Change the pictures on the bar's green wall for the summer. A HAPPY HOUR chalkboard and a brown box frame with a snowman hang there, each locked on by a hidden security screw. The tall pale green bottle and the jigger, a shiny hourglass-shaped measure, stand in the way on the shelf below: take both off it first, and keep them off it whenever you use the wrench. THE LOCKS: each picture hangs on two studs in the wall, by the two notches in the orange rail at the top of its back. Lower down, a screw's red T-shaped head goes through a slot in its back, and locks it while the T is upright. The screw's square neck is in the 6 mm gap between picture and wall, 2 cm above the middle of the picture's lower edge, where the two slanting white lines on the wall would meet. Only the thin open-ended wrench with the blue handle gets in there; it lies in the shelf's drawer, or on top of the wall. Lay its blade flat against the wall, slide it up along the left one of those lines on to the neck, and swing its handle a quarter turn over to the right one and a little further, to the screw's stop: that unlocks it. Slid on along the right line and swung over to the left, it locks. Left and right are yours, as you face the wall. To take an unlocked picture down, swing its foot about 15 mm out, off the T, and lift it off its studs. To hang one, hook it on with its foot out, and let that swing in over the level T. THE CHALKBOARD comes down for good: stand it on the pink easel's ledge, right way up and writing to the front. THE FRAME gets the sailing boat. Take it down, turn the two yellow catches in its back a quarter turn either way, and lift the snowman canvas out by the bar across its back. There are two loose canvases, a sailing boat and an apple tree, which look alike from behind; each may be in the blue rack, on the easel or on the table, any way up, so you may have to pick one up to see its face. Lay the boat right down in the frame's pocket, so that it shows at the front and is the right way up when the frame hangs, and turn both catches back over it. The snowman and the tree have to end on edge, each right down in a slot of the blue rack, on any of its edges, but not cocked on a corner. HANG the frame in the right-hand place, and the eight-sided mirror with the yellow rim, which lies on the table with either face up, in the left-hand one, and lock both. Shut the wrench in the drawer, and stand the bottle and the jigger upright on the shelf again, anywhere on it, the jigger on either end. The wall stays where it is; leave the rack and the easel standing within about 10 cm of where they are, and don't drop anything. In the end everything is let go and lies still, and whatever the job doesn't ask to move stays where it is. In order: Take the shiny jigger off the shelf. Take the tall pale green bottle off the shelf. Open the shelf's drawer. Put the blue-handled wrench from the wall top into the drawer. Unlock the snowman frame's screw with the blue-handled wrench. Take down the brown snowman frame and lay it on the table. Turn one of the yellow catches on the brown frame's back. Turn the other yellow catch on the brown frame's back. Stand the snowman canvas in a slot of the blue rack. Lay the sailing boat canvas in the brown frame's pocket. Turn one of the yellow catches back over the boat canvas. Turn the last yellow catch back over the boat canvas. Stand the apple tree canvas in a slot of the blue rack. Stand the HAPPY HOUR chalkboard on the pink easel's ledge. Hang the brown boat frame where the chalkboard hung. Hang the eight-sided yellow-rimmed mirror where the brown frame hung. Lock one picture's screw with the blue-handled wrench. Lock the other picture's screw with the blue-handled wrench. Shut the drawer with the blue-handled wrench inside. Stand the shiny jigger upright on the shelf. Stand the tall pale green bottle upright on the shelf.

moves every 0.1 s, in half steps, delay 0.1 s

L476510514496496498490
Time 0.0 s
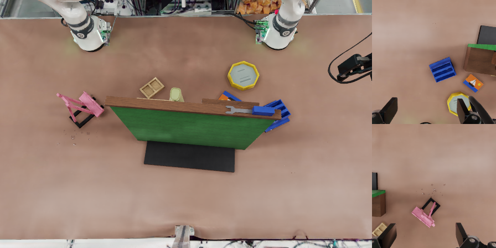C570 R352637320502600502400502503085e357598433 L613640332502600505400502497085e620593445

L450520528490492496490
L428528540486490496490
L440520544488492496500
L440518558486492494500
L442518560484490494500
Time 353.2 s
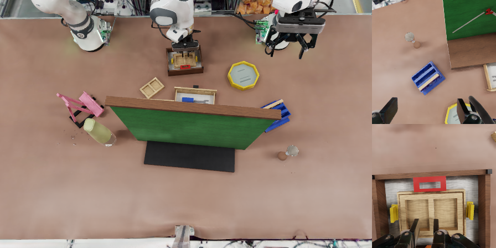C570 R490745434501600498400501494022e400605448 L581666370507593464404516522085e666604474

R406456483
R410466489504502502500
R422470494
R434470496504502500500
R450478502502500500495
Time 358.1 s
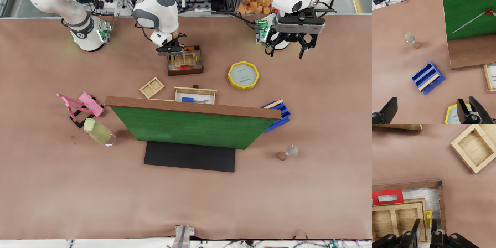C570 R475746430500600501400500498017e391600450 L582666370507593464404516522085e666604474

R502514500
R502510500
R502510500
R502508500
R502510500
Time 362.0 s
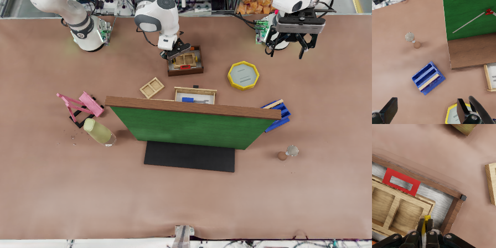C570 R476751429500600499416499446005e394602446 L582666370507593464404516522085e666604474

R502510506504444502495
R502510506504444502495
R502508506502442502495
R502508506502442502495
R504508506502442502495
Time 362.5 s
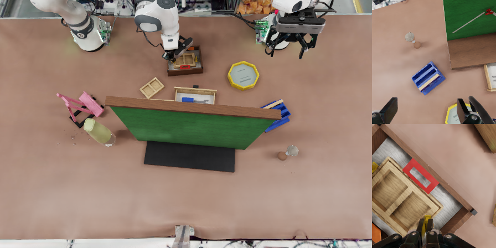C570 R476751430500600499438499421005e394602445 L582666370507593464404516522085e666604474

R502508506504444502495
R502508506504444502495
R502508506504444502495
R502508506502442502495
R502508506502442502495
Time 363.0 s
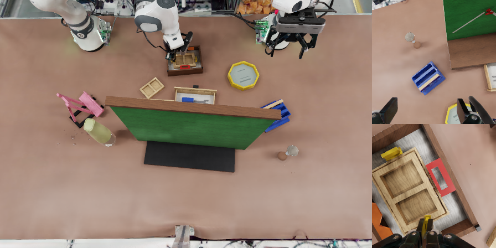C570 R476751431501600499468499405005e393602443 L582666370507593464404516522085e666604474

R502508506502444502495
R502508508504444502495
R502508508504444504495
R500508506504458504495
R500508506504474504495
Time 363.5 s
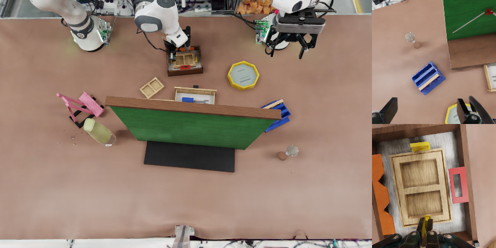C570 R477751431501600499503499400005e392603442 L582666370507593464404516522085e666604474

R500504504504486502495
R500502504504492502495
R500502504504492502495
R500502504504494502495
R502502506502494502495
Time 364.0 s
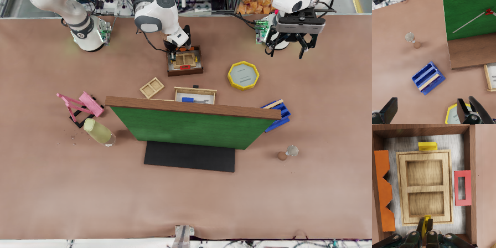C570 R477751431501600499507499400005e392603441 L582666370507593464404516522085e666604474

R502502506502494502495
R502502506502494502495
R502502504
hold
hold
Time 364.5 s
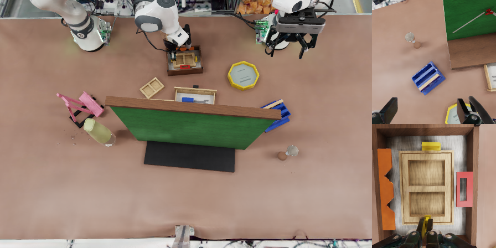C570 R477751432501600499509499400005e392603441 L582666370507593464404516522085e666604474

hold
hold
hold
hold
hold
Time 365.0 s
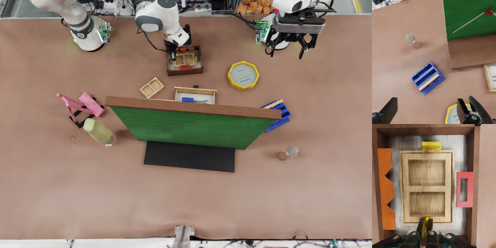C570 R476751432500600500510500401005e392603440 L582666370507593464404516522085e666604474

R502502500502502500514
R502502500502502500512
R500502500500502500512
hold
hold
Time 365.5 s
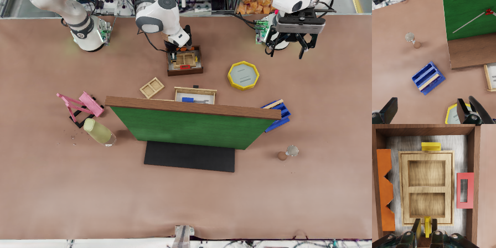C570 R477751432500600501510501400017e392604440 L582666370507593464404516522085e666604474

R498496500
R498494498
R498494498
R498494498
R498494498
R498494498
R498494498
R498496498
R498478498
R498460500498500500500
R506436500500486500500
R512420504500472502500
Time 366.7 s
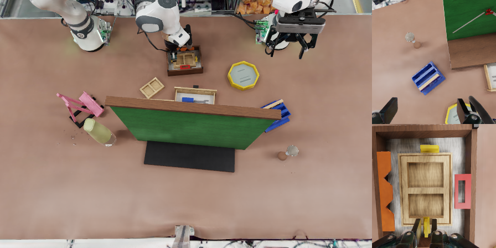C570 R478748432501600499510499401017e391602441 L582666370507593464404516522085e666604474

R528404504502442502500
R544398502502422502500
R558406504502402502500
R568418504504390502500
R574452508506384504500
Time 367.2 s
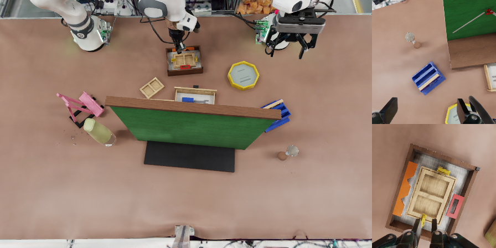C570 R486731431500600496556497417017e388599445 L582666370507593464404516522085e666604474

R578480508508382504500
R584524509510380504500
R590560509512380504500
R588588511512390504500
R586602513514400504500
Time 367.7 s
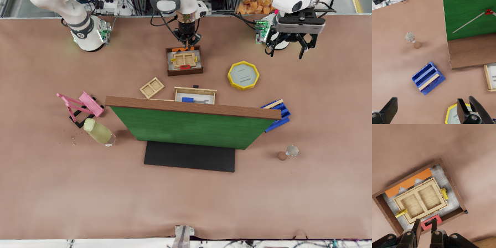C570 R497728431500600494595498470017e391603440 L582666370507593464404516522085e666604474

R564598512512432504500
R544590508512460504500
R526564506508480502500
R516538504506488502500
R514518504504492500500
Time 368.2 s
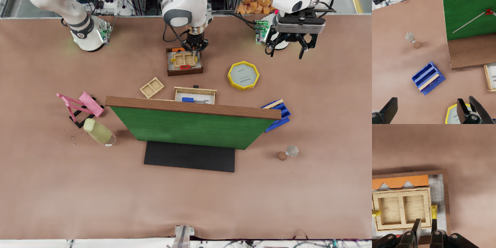C570 R505742432500600498600500503017e401615428 L582666370507593464404516522085e666604474

R512510502504494500500
R510510502504494500500
R508512502504494500500
R506512504
R506512504
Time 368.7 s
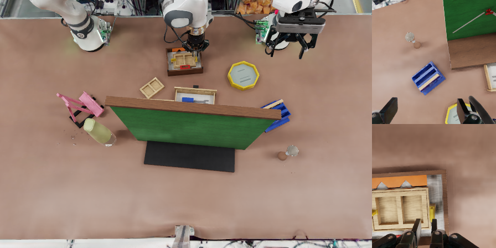C570 R505742432500600499600500505017e402616428 L582666370507593464404516522085e666604474

R506510504
R504506502
hold
hold
R498496498
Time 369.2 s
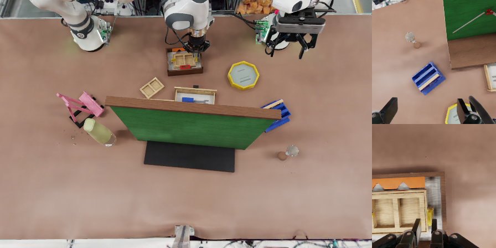C570 R506744432500600501600500506017e403618426 L582666370507593464404516522085e666604474

R498496498
R496496498
R496496498
R496496500
R496496500
R496496500
R496496500
R496496500
R496496500
R498496500
R498496500
R498496500
R498496500
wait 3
R496502502
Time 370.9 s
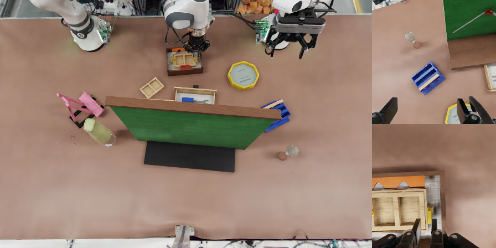C570 R506743432500600500600500507017e403618427 L582666370507593464404516522085e666604474

R496502502
R498508502
R498514502
R500518502
R502522502
R504526500
R506528500
R508528500
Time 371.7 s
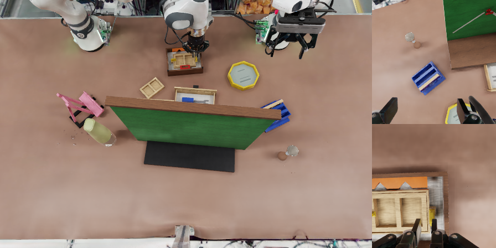C570 R505745432499600500600501508017e403618427 L582666370507593464404516522085e666604474

R510528502
R512530504
R512530504
R514532504
R514532504504504496500
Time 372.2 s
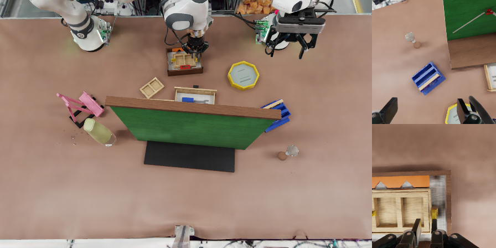C570 R505746432498600499600502508017e403618427 L582666370507593464404516522085e666604474

R516534504504504496500
R516534506504504496500
R516530506504504496500
R516526506504504496500
R516522504502504496500
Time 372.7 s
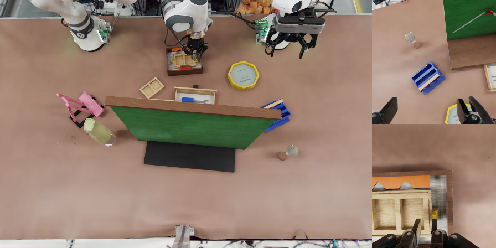C570 R504748432498600499600502508017e404619426 L582666370507593464404516522085e666604474

R518522504502504496500
R514520504
R512514502
R510512502
R510512502
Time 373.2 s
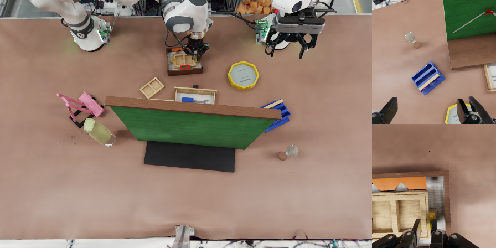C570 R505749432499600499600501506017e404619426 L582666370507593464404516522085e666604474

R508512502
R510512502
R508512502
R508512502
R508512502
R508512502
R510512502
R508512502
R508512502
R508512502
R508512502
R508504502
R510498502
R508490502
R508482502
R508470502
R508458502
R504460502
R498466502
R490472500
R488476500
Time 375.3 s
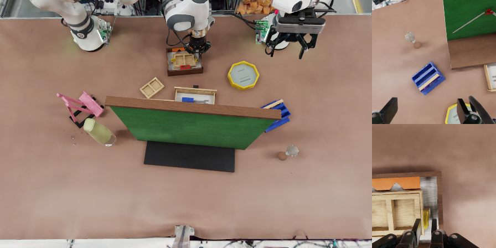C570 R508747433501600499600499507017e404619426 L582666370507593464404516522085e666604474

R486476500
R486476500
R488478498
R492484498
R494492500
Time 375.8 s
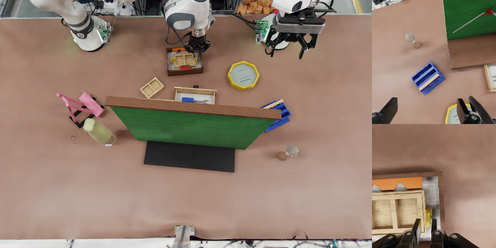C570 R507744432500600499600500505017e403618427 L582666370507593464404516522085e666604474

R496500502
R496504502
R496506502
R496506502
R498504502
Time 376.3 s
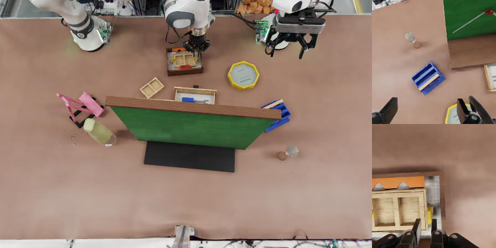C570 R507743432499600499600501506017e403618427 L582666370507593464404516522085e666604474

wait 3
R502508498
R502512500
R502518500
R504522500
R506524498
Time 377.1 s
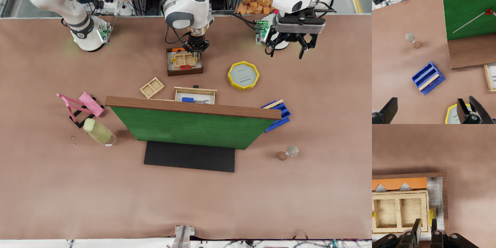C570 R505744433499600500600501506017e403618427 L582666370507593464404516522085e666604474

R510526498
R512526500
R514526500
R514528502
R516528502
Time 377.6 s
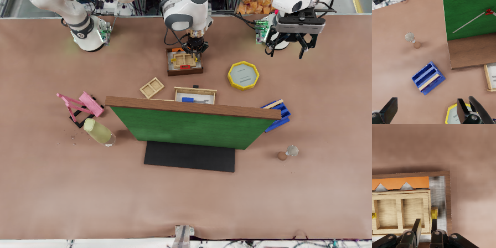C570 R504746432498600500600502506017e403618427 L582666370507593464404516522085e666604474

R516528502
R516528502
R516528500
R518530500
R518526500
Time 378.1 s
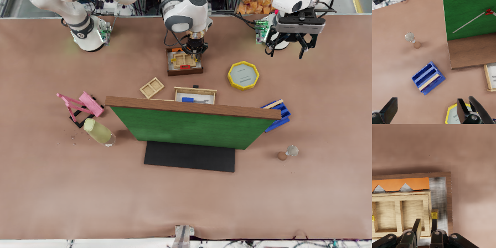C570 R504748433498600501600502506017e403619426 L582666370507593464404516522085e666604474

R518524500
R518520498
R518518498
R518518496
R516516498
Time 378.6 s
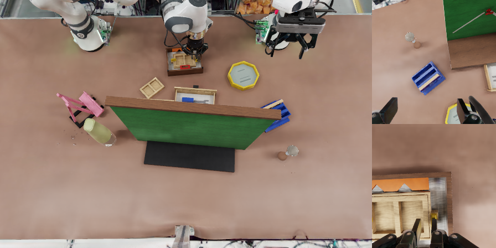C570 R505749433499600500600501507017e404619426 L582666370507593464404516522085e666604474

R514514500
R512514500
R510514500
R508514500
R508514500
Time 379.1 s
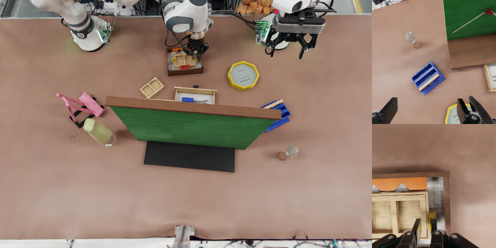C570 R506749432500600499600501507017e404619426 L582666370507593464404516522085e666604474

R508512500
R508512500
R508512500
R508512500
R508512500
R508512500
R508512500
R508512500
R508512500
R508512500
R508512500
R508506500
R508498500
R508490500
R508482500
R506470500
R504458502
R502462504
R496466504
R490472502
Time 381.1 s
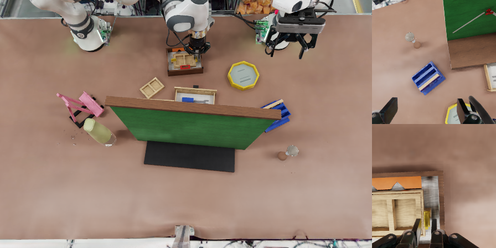C570 R508747432501600499600499507017e404619426 L582666370507593464404516522085e666604474

R488474500
R486474500
R488476500
R490480500
R492488500
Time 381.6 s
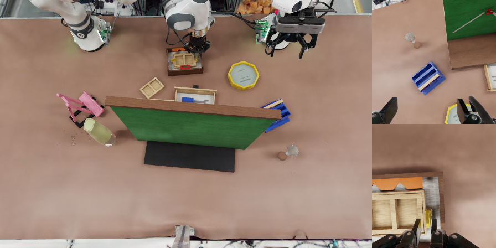C570 R507744432500600500600500505017e404619426 L582666370507593464404516522085e666604474

R494496500
R494502500
R494504502
R494506502
R496504500
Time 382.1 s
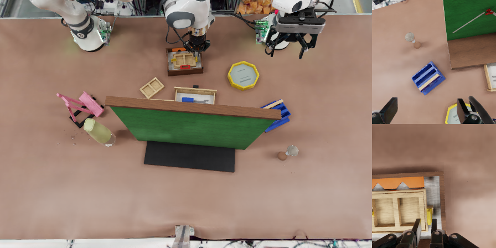C570 R507744433499600500600501506017e403618427 L582666370507593464404516522085e666604474

hold
hold
hold
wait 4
R502506500
R502512500
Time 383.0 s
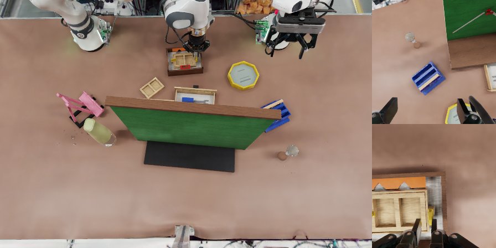C570 R506744432499600500600501506017e403618427 L582666370507593464404516522085e666604474

R502518500
R504520502
R506522502
R508522504
R510522504
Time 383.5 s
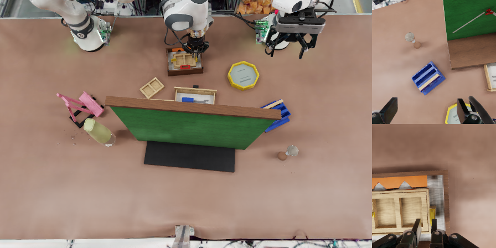C570 R505745432499600500600501506017e403618427 L582666370507593464404516522085e666604474

R510522506
R512524506
R512526506
R512526504
R514528504
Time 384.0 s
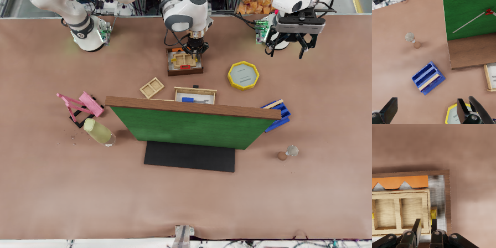C570 R505747432499600500600501506017e403618427 L582666370507593464404516522085e666604474

R514528506
R516530506
R516528506
R516526506
R516524506
